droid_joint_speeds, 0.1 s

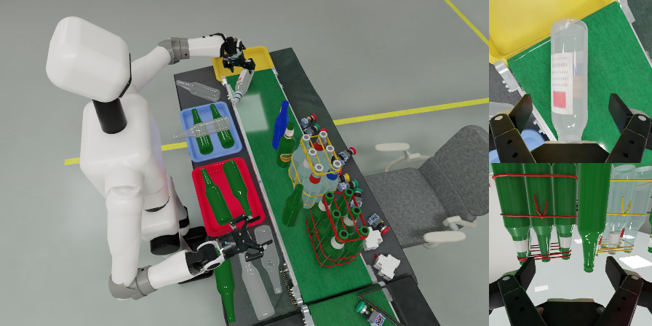R joints 21 -23 -12 -121 -122 7 -14, 387 -304 230, 98 20 0, -20 98 0, 88. L joints -66 53 -69 -57 16 58 -46, 494 527 167, 28 25 -93, 87 -47 13, 88. Camera 227 -661 1215, 13 53 -84, 97 -23 0

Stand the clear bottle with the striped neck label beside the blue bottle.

[0.00, 0.00, 0.00, 0.00, 0.00, 0.00, 0.00, 0.00, 0.03, 0.00, 0.01, -0.03, 0.01, 0.01, 0.02, 0.00]
